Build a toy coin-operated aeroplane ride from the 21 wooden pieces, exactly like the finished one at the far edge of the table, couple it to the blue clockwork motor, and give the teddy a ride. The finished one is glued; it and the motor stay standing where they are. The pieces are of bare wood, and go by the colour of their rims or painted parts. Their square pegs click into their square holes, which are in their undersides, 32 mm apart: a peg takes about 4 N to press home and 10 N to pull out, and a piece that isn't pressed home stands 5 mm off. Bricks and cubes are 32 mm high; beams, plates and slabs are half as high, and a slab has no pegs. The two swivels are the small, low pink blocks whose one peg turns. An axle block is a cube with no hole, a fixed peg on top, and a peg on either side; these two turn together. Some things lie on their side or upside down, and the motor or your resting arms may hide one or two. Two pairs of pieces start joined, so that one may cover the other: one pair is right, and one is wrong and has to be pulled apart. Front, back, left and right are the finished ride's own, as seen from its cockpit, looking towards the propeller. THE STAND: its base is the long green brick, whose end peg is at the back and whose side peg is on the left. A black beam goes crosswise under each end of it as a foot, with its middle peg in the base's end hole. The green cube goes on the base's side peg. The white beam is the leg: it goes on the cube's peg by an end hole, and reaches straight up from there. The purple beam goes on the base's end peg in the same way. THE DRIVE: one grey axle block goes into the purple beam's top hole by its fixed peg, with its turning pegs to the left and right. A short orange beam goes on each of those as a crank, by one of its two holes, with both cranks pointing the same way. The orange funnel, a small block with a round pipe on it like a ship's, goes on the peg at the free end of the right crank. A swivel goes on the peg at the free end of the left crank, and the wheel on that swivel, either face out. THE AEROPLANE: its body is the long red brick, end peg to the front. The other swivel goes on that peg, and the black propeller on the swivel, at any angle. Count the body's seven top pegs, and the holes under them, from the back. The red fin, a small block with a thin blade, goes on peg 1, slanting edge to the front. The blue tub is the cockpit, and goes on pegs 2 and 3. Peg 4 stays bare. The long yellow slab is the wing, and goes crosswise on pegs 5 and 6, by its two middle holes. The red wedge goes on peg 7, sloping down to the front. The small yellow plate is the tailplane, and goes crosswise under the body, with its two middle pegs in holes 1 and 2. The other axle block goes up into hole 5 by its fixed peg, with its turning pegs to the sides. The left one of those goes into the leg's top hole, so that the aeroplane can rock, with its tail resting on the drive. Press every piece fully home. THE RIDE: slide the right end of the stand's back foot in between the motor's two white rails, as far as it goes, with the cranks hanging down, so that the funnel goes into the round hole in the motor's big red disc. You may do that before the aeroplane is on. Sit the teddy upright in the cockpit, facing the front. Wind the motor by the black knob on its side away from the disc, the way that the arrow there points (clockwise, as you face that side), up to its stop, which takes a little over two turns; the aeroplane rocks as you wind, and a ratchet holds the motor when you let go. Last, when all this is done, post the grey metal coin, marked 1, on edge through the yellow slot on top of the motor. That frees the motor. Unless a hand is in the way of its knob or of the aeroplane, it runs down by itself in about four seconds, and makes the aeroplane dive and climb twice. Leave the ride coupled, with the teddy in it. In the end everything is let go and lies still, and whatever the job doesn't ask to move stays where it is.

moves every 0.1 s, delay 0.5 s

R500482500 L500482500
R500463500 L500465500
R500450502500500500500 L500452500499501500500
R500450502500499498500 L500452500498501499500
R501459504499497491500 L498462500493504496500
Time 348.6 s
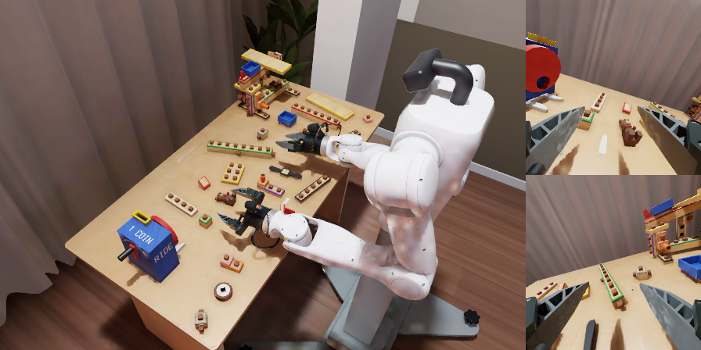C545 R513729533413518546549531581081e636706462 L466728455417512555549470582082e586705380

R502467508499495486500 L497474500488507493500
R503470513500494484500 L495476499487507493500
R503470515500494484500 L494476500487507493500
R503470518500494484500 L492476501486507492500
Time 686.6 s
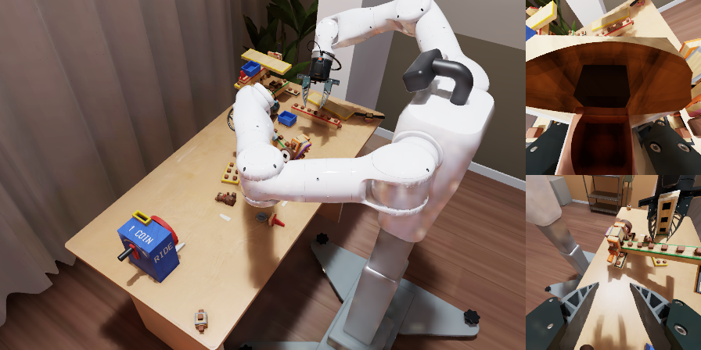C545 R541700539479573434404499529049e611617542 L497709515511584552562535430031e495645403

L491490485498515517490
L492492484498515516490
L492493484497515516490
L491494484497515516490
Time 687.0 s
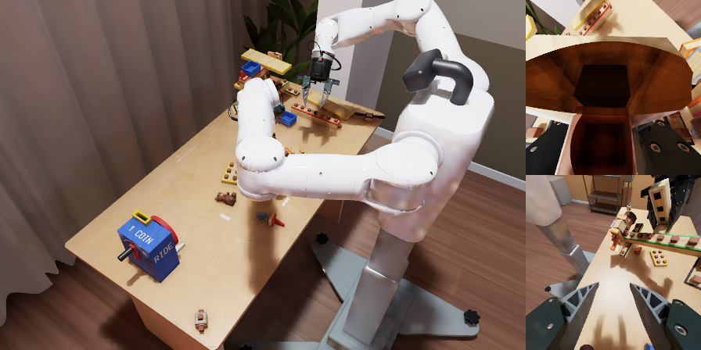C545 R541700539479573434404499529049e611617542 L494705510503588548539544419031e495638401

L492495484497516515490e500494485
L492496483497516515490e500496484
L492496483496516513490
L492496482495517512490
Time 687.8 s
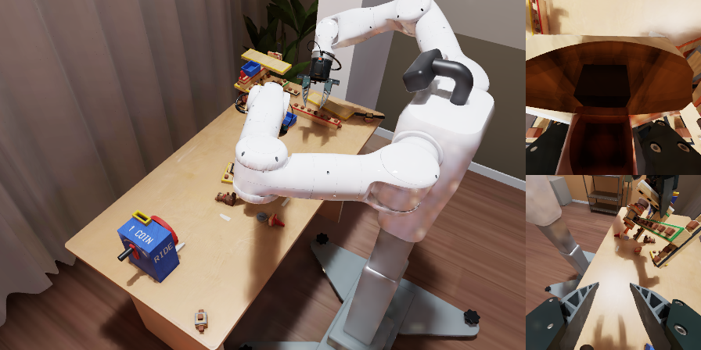C545 R541700539479573434404499529049e611617542 L488702496483589543475538411031e494629391

L490495483490517506490
L489496483489517505490
L487495483488515504490
L489495483487515504490
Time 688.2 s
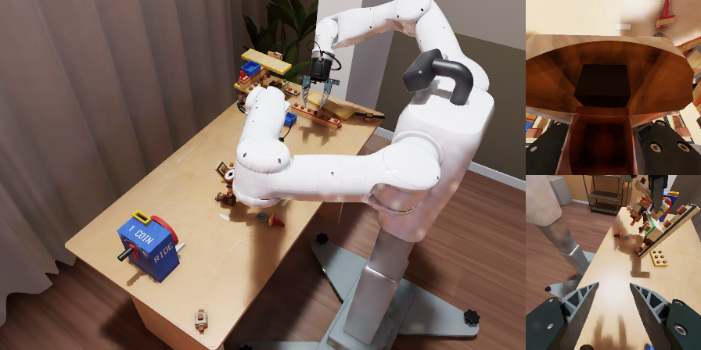C545 R541700539479573434404499529049e611617542 L486702488481590539447523419031e495626386

L490495484486515503490e501494509
L490496485485515501490
L490497486485515500490
L490498486486514501490
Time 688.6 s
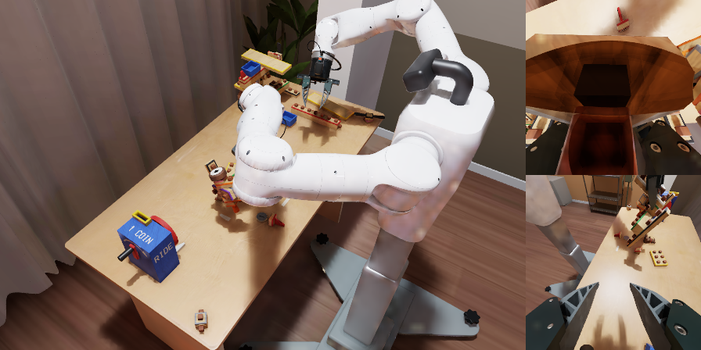C545 R541700539479573434404499529049e611617542 L483703480483595528426507433031e496623385

L489501486486514501490
L483497480483515504490e544426561
L479497478481516504490e542448560
L479499477480517504490e536470554
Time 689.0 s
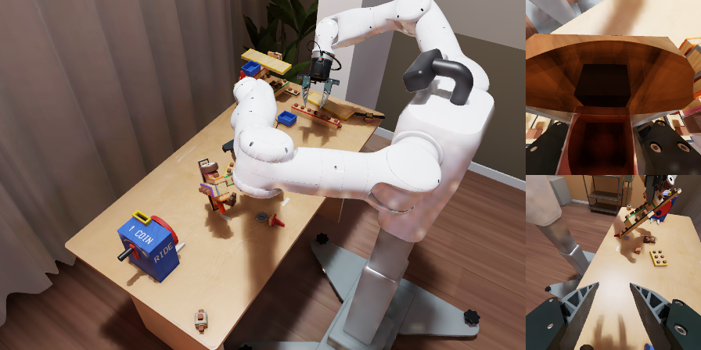C545 R541700539479573434404499529049e611617542 L481703472486599510412493453031e497619389

L481502479481517504490e525489545
L487505484483516503490
L491509488484515501490
L493512490484515500490e515510535
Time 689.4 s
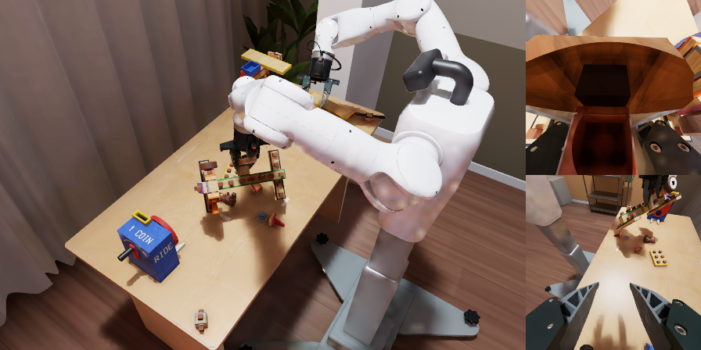C545 R541700539479573434404499529049e611617542 L481706468490599495404489474031e505603404

L493513491484515501490e521510540
L491511491484516502490
L492512493484515501490
L494514494484515501490e520520534
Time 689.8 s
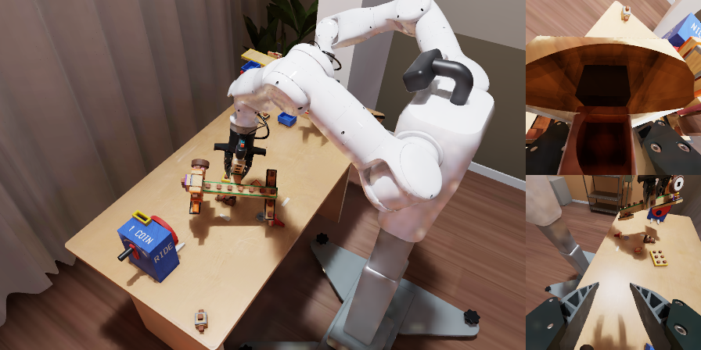C545 R541700539479573434404499529049e611617542 L475708460483595473401483502031e514598421

L494515495485516501490e520522532
L493513495484516502490
L494511496486513501490
L496510498489511501490
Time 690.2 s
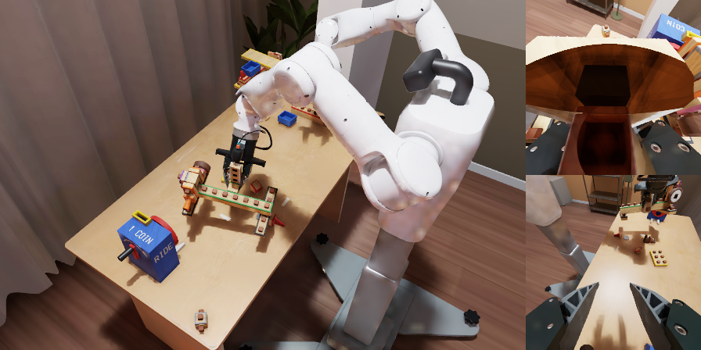C545 R541700539479573434404499529049e611617542 L474714456476587456405487528031e520603435

L494525494494506501490
L493541490497503501490e483533499
L494545486e480535495
L496542489
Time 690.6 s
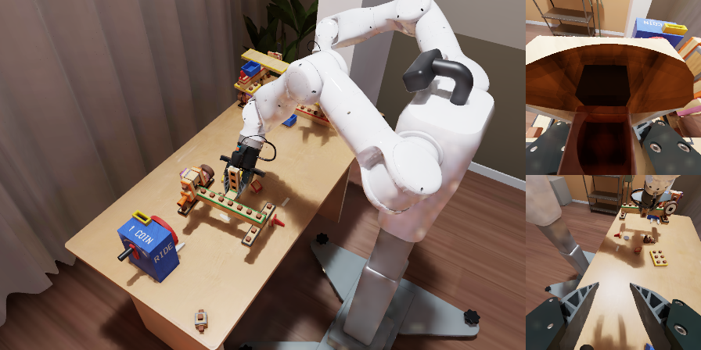C545 R541700539479573434404499529049e611617542 L473720453465576445413496550031e526613445

L497531495
L496523497
L495512500
L496505500
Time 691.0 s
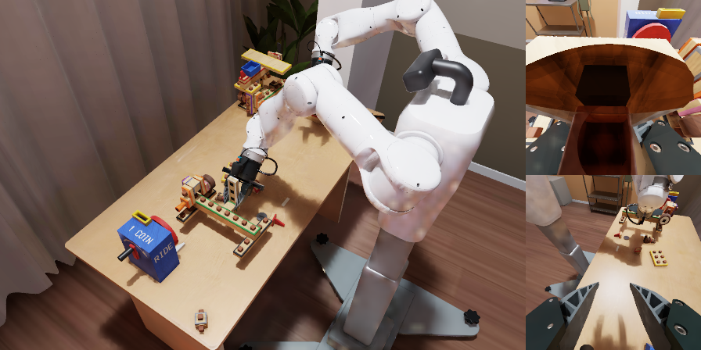C545 R541700539479573434404499529049e611617542 L471732450459570441418500557031e525623448

L497502500
L497502500
L497502500501500500519
L497502500501500500519
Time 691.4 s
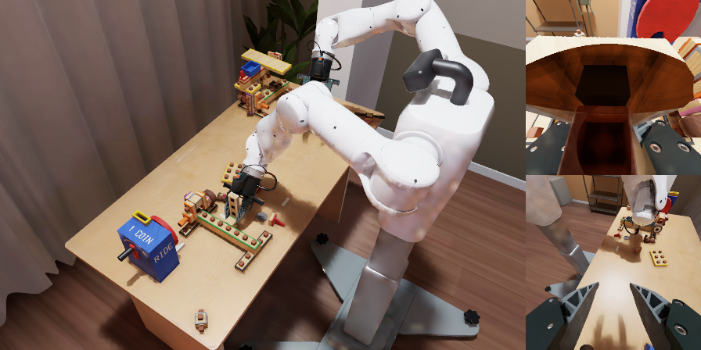C545 R541700539479573434404499529049e611617542 L471745447460570441418501557031e522633448

L498501500500500500516
L498499502
L499499501
hold
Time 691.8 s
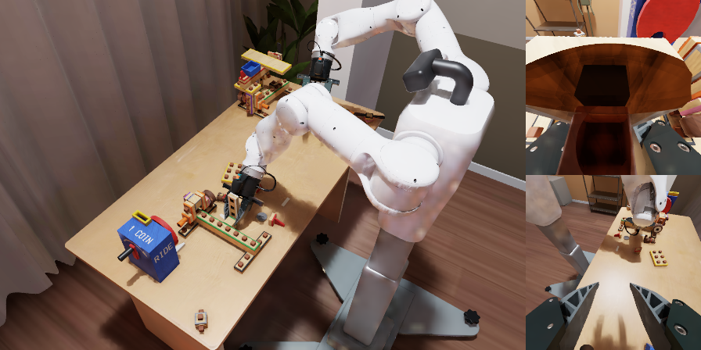C545 R541700539479573434404499529049e611617542 L470745447460570441417500556032e521635448

hold
hold
hold
hold
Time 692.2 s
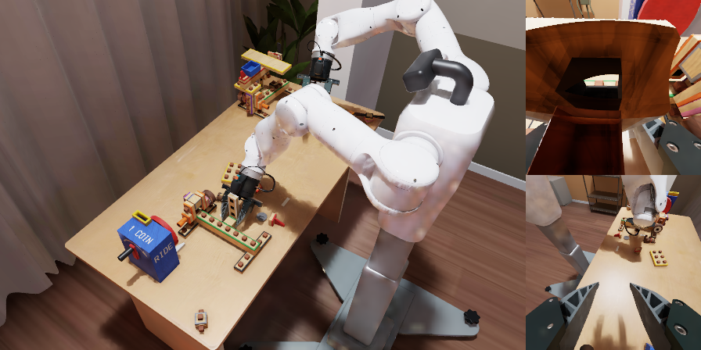C545 R541700539479573434404499529049e611617542 L470746447460570441418500557048e521635447

hold
R496506486504494502474 L505492507
R492513473509489504474 L509484514
R487517456512483506484 L515471525
R484519449515479507500 L519462530
R484520444515478507500 L511447525
R484521444515478507500e478491490 L501436514
R484521444515478507500e474495489 L488431501
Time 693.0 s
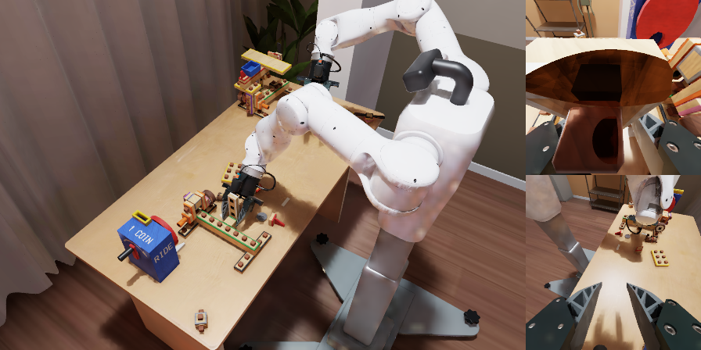C545 R541702538480574436404498527039e611617542 L470745448460570441417500556048e522635448

R483521442515478507500 L481432493e501452480
R485522442515477506500 L467446481e489463474
R485523441515477506500 L458460475
R485524442516477507500 L455490469
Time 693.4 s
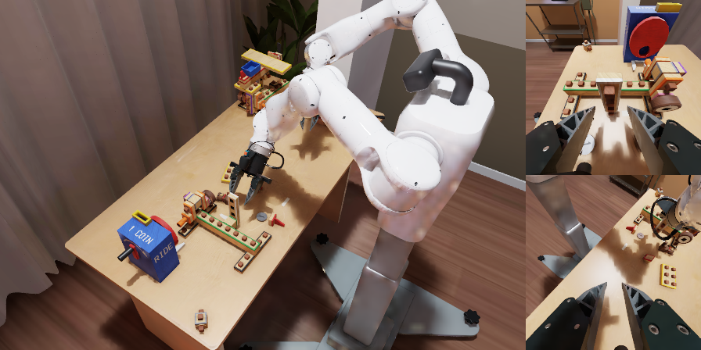C545 R534712518489587451401485496023e603610537 L477727457461570441417501556048e529622450

R486524442516477506500e454507468 L453514468
R486524441515477506500e454512463 L467532470
R486524440515478506500 L479534474
R487524441515478506500 L488528480
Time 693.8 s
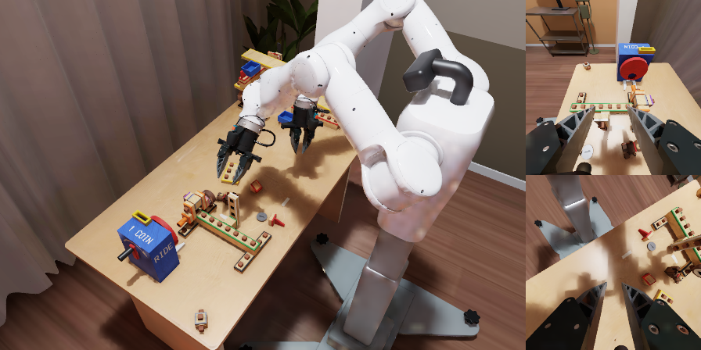C545 R527720498491595470409480463023e590608530 L467703453459570442418500557048e528607444

R486524443515478506500 L490521483
R488521452513481505500 L494510491
R491517459510484504500e478522462 L497504496
R493513470508488503500e486522477
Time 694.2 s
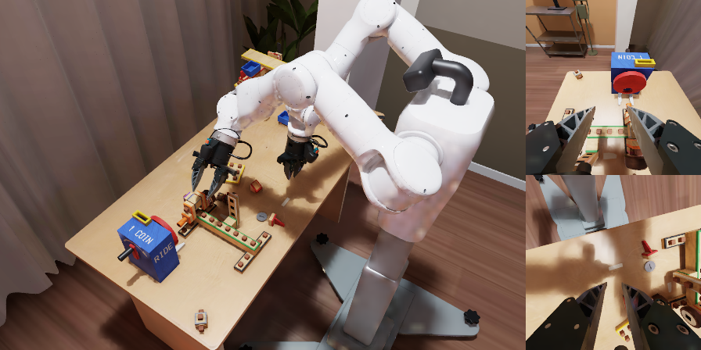C545 R519730478488599491427485433023e572610517 L451708442459570442418500557048e520609438

R495511474505492502500
R498506484502496501500
R499502492
R499500498
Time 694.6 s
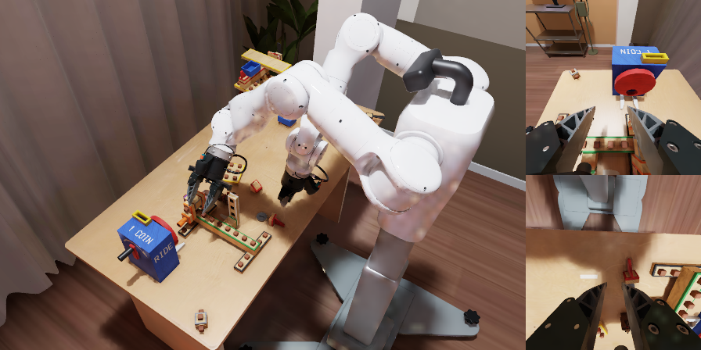C545 R514738459480598506449495414023e558615497 L448715437460570441418500557048e516614437

hold
hold
hold
hold
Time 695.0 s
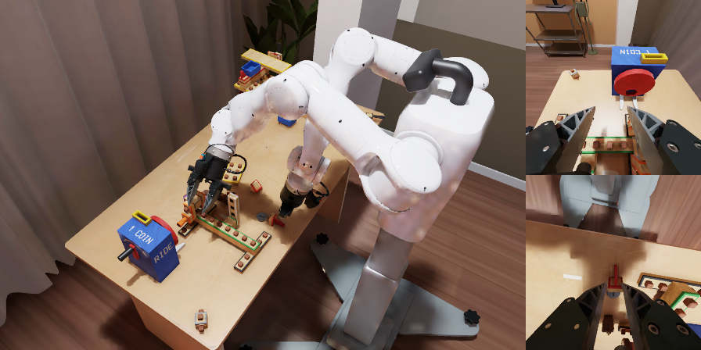C545 R512741451477597511458500409023e554620490 L448715437460570441418500557048e516614437

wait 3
R497510501
R494521501
R496525502
R497522502e498529510
R498516502e500527514
R500514500
R500508500
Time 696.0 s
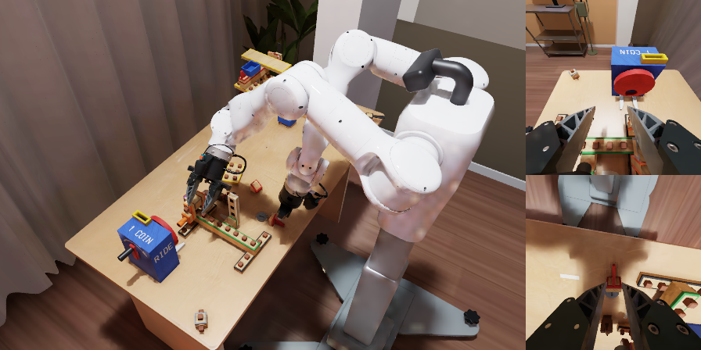C545 R511742451476597511458499409023e554621489 L448715437460570441418500557048e516614437

R500503501
R500501501500499500477e502508508
R500501501500499500477e502508508
R502501500499501499489
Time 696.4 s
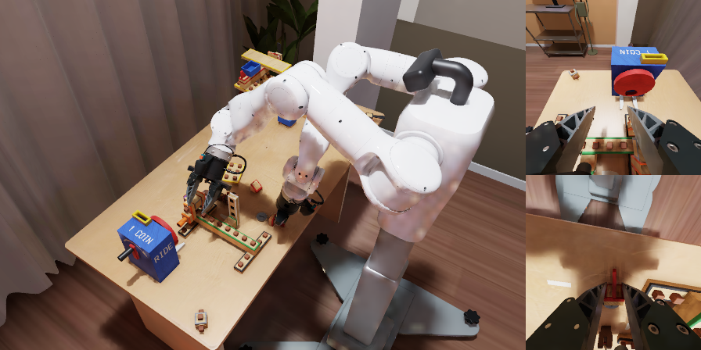C545 R509751452476597511458500409023e553631491 L448715437460570441418500557048e516614437

hold
hold
hold
hold
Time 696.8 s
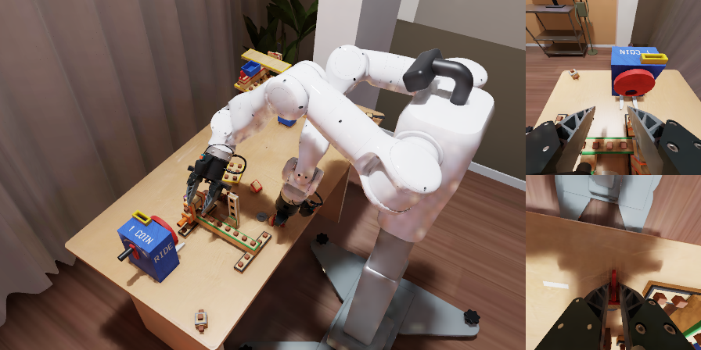C545 R508752452476596511459500409008e553634492 L448715437460570441418500557048e516614437

hold
hold
hold
R500489501
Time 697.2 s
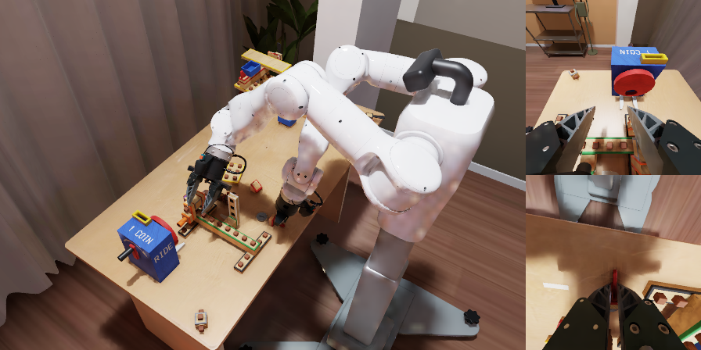C545 R508752452476597510458500409005e553634493 L448715437460570441418500557048e516614437

R500478503
R500477515496509504496
R503483527493517507496e517495541
R508489538491523507496e524502552
R510492540489526507496
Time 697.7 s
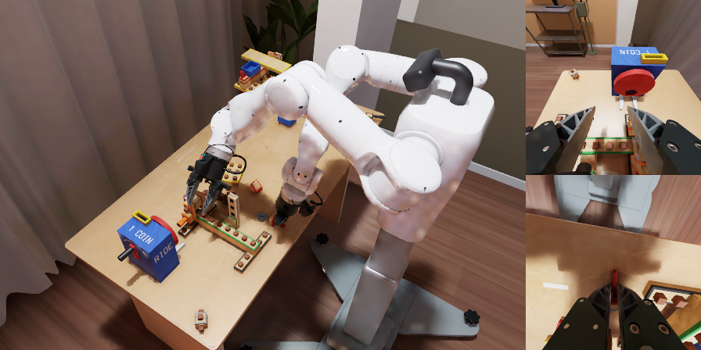C545 R508752452476597510458500409005e553634493 L448715437460570441418500557048e516614437

R511495542488526508496
R511496542488526508496
R512497543489526507496
R511496543489526507496
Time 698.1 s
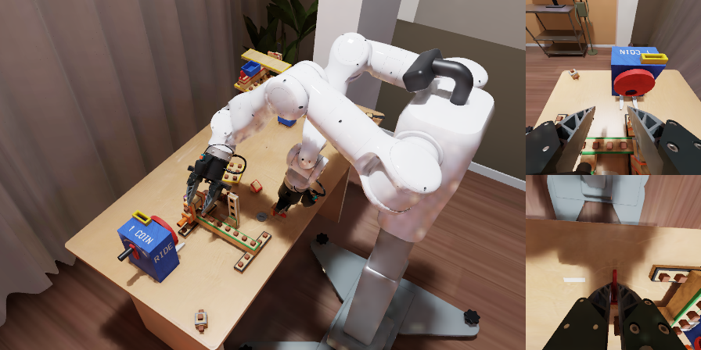C545 R510745457473596509449494414005e557630502 L448715437460570441418500557048e516614437

R511496543489526508496
R511496543489527508496
R512497543488527507496
R511496544488527508496
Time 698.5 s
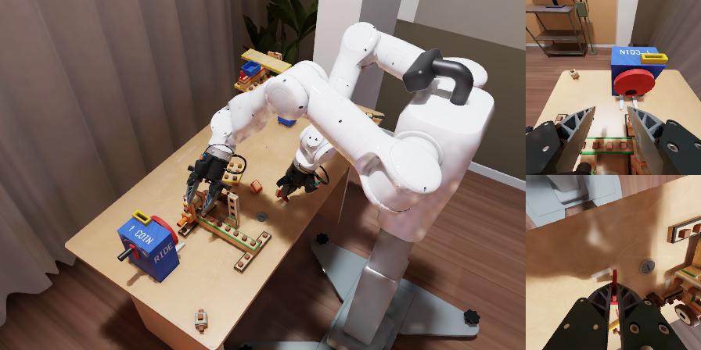C545 R514743475464593505422473444005e571633524 L448715437460570441418500557048e516614437

R511496546489527508496
R512497545488526509496
R512496545488525510496e560518508
R513497546487524510496
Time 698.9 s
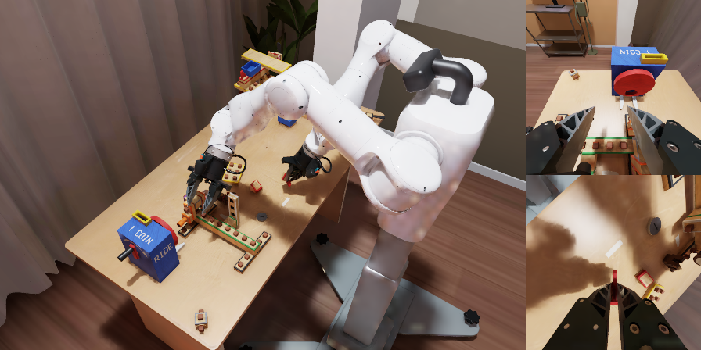C545 R519742491456589505412457481005e590639537 L448715437460570441418500557048e516614437

R513497545487524512496
R513498547487524513496
R514499547487523513496
R514498549488522514496
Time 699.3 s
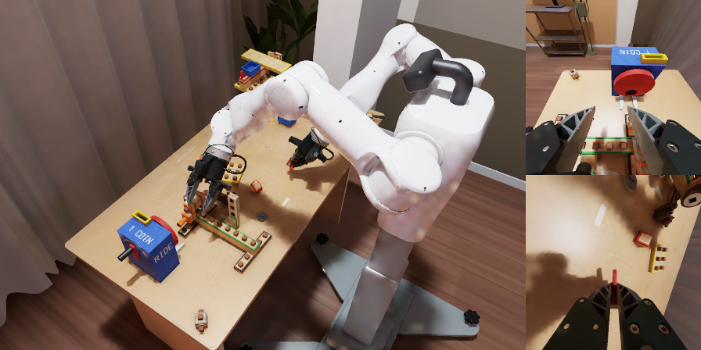C545 R522740508447584508418446520005e612645544 L448715437460570441418500557048e516614437

R514498548488521515496
R514498547488520515496
R514498547488520516496
R514498547488520516496
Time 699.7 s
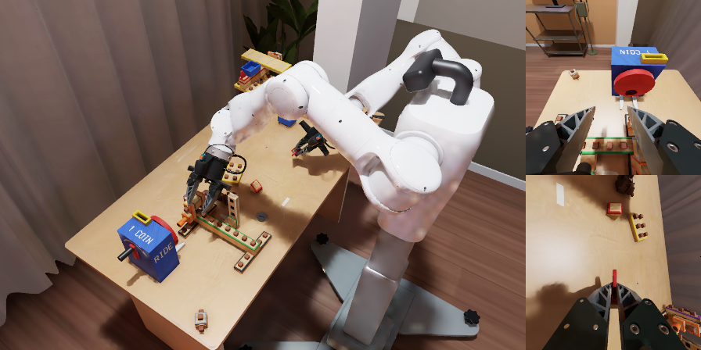C545 R526738524435575510441441555005e632649544 L448715437460570441418500557048e516614437

R515499547488520515496
R514498546488519516496
R513498545488519516496
R514499545488520515496
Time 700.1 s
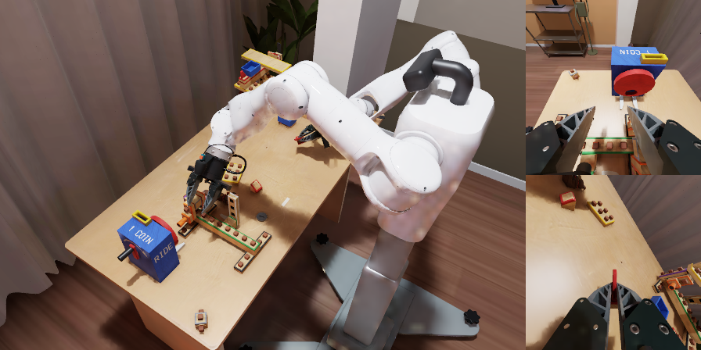C545 R530736541423561517474445579005e643649541 L448715437460570441418500557048e516614437

R512498545488519516496
R511498543488518516496e500512497
R511498540488517515496e499513497
R511499536489517514496
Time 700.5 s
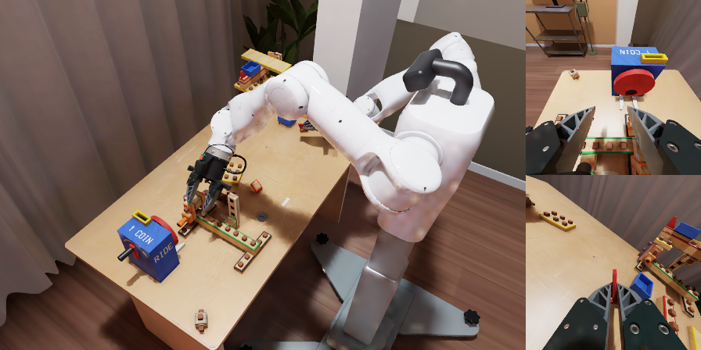C545 R534734556416547528505457590005e647650540 L448715437460570441418500557048e516614437

R508501529492513511496
R504499522493510509496
R502499512496505504496
R499499504
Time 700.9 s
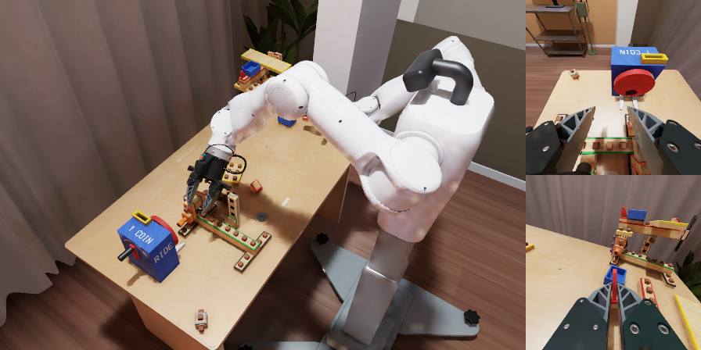C545 R539733574417534544539479590005e647653539 L448715437460570441418500557048e516614437

R499499501
R499499502
R499499501
hold
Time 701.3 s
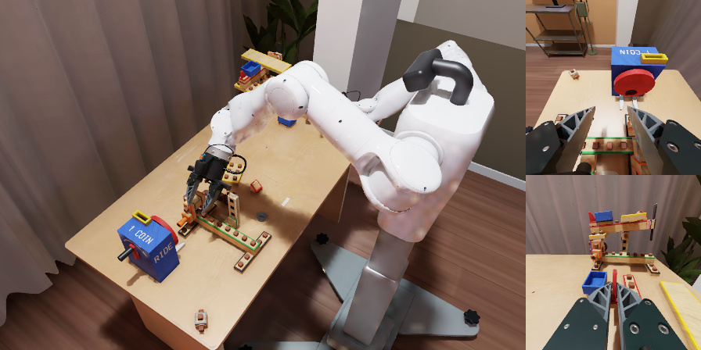C545 R543732587422526556558501581005e645656539 L448715437460570441418500557048e516614437

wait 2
R492501514
R484502527499499499496
R480501535
R479500536500500499496
R479502534500500498496
R478500534500499499496
R487502521
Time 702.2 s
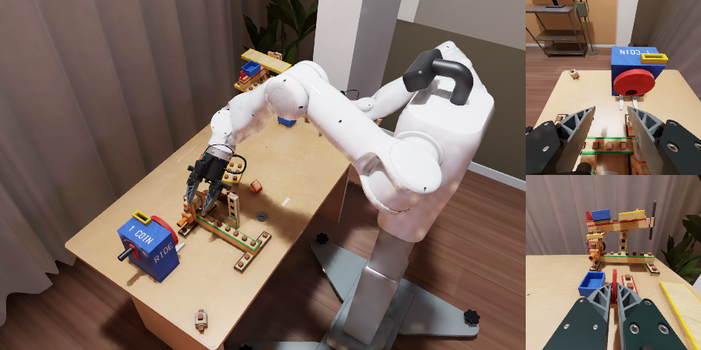C545 R541733590422528555558501581005e644657539 L448715437460570441418500557048e516614437

R495503508
R499504500
R500503499
hold
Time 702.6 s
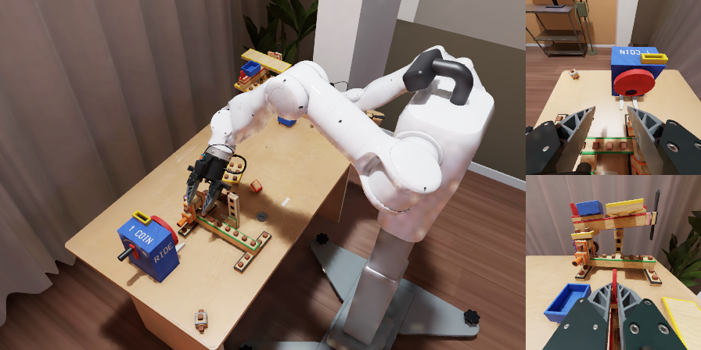C545 R534735604422530554557501582005e636661540 L448715437460570441418500557048e516614437

hold
hold
hold
R501501499
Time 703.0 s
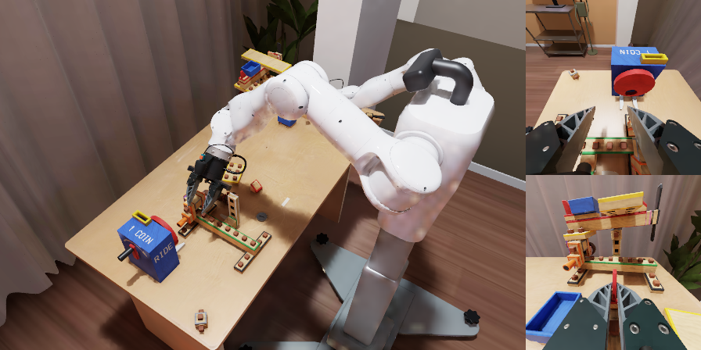C545 R531735608421530554557500582005e632663540 L448715437460570441418500557048e516614437

R501502499
R501502499
R501503499
R500503500
R500503500
R500502500
R500503500
R500503500
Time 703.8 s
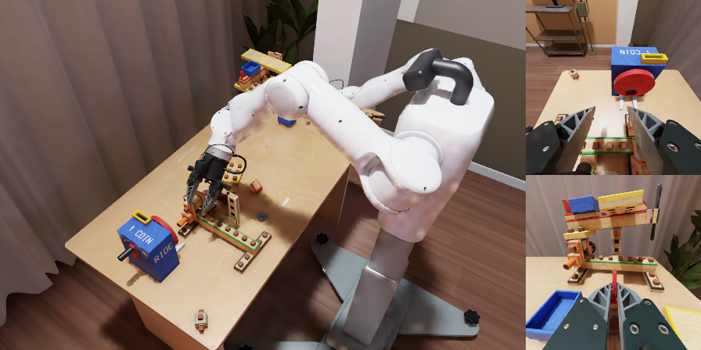C545 R531736608421530554557500582005e632663540 L448715437460570441418500557048e516614437

R499504500
R500502500
hold
hold
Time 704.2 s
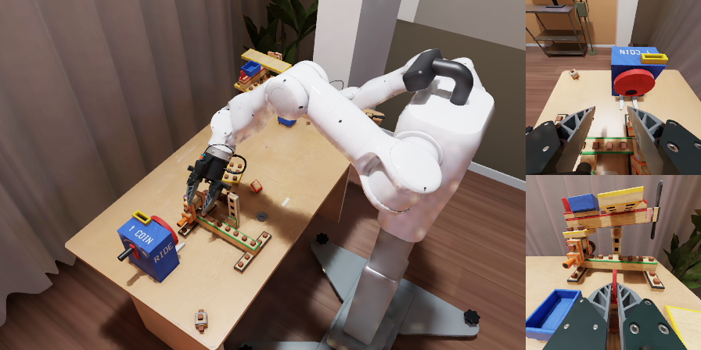C545 R531736608421530554557500582005e631664540 L448715437460570441418500557048e516614437

hold
R500502500
R501503500
R501504500
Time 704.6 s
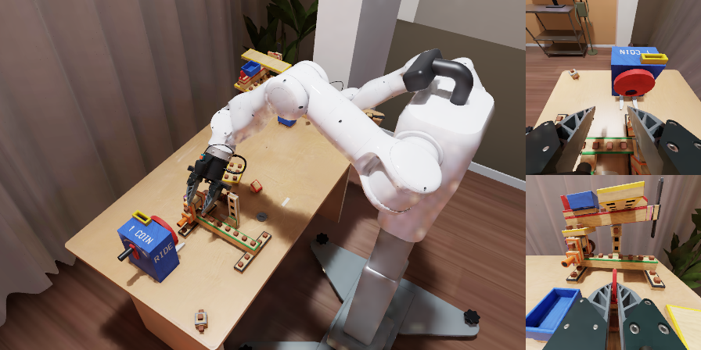C545 R531737608421530554557500582005e630665539 L448715437460570441418500557048e516614437

R501505499
R500506499
R501507499
R501507498
R501508498
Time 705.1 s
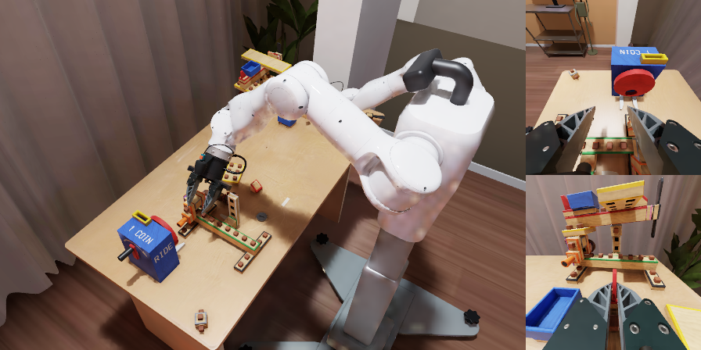C545 R531738608421529554557501582005e630665539 L448715437460570441418500557048e516614437

R501507498
R501506498
R502505498
R502505498
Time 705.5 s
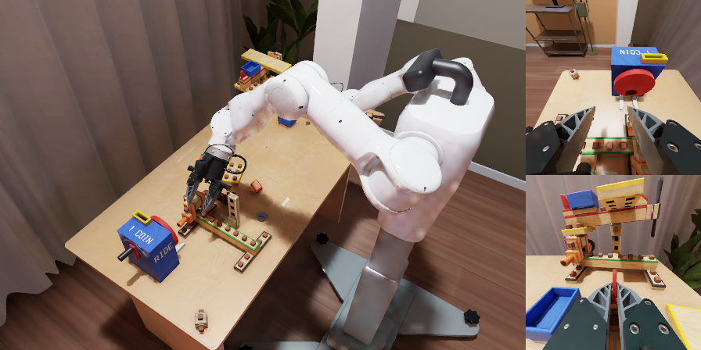C545 R531738608421529554557500582005e629666539 L448715437460570441418500557048e516614437

R502506498
R502506498
R501505497
R501505498
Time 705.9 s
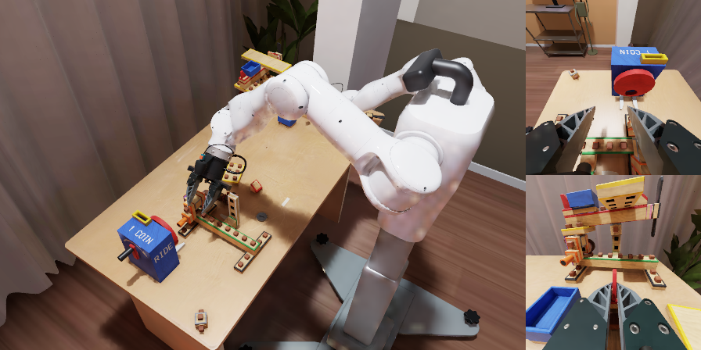C545 R531739608421528555557500582005e629666539 L448715437460570441418500557048e516614437

R502505498
R502505498
R502505498
R501505498
R501505498
R501502499
R500500500500500500496
R500500500500500500519
R500500500500500500519
R500500500500500500514
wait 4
L505500515508498497528
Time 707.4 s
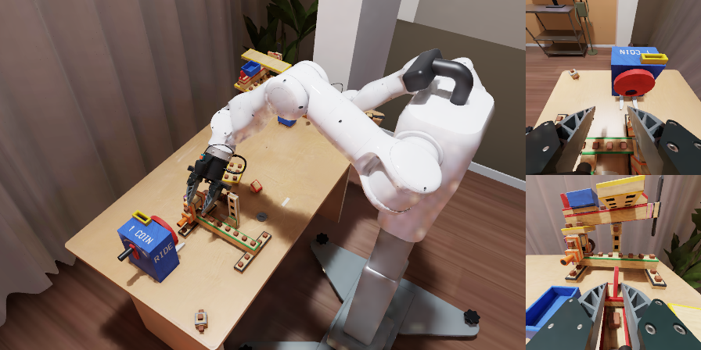C545 R531739608421529554557501582020e629666539 L448715437460570441418500557048e516614437

L509501530515496493528
L512499545521495491517
L514499550524494490500
L514499553525494490500
L514499552525494490500
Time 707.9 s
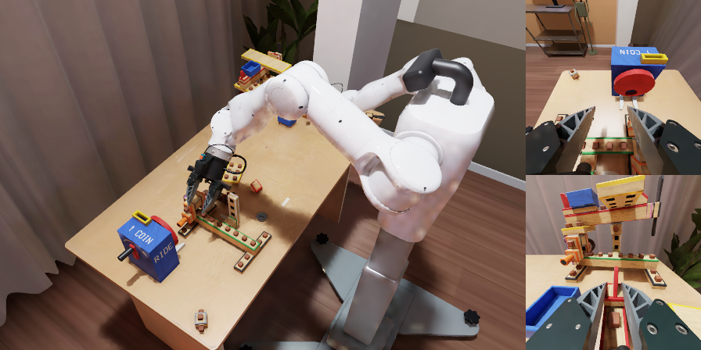C545 R531739608421529554557501582022e629666539 L448715437460570441418500557048e516614437

L515505551525494489500
L515510550525494489500
L514520546525494489500
L514527543525494489500
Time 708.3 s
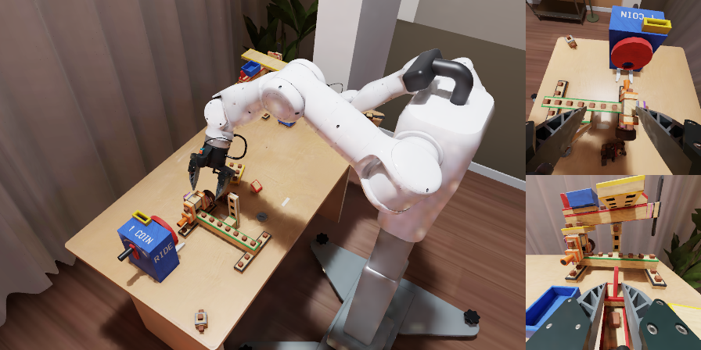C545 R531739608421529554557501582022e629666539 L453716455475590464413496549076e512611431

L513535535524493488500
L513540531524494488500
L510538524520494489500
L509534520517495490500
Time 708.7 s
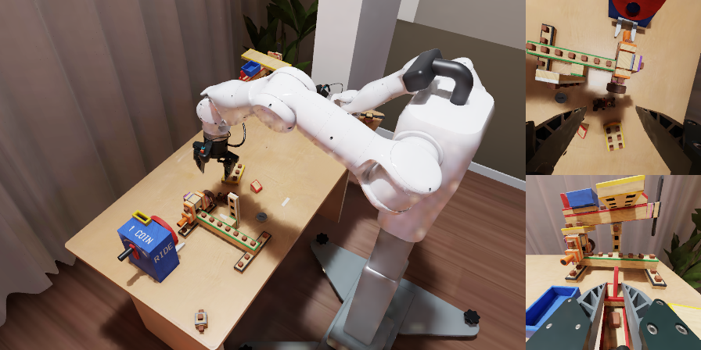C545 R531739608421529554557501582022e629666539 L459719476491600497409493540076e507614424

L506526516514496493500
L506522511510497495500
L504511507505498497500
L502504503
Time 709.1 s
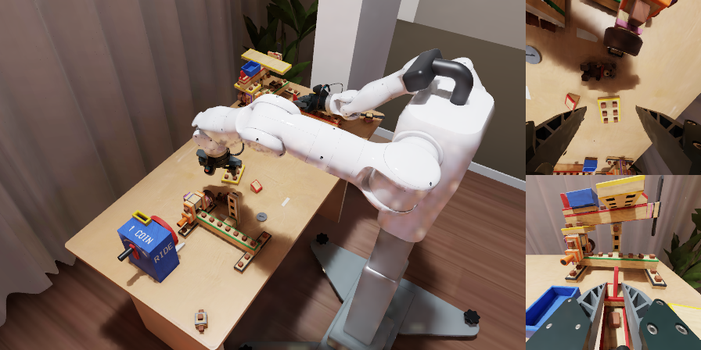C545 R531739608421529554557501582022e629666539 L463732491505595531405495530076e500626418

hold
hold
hold
hold
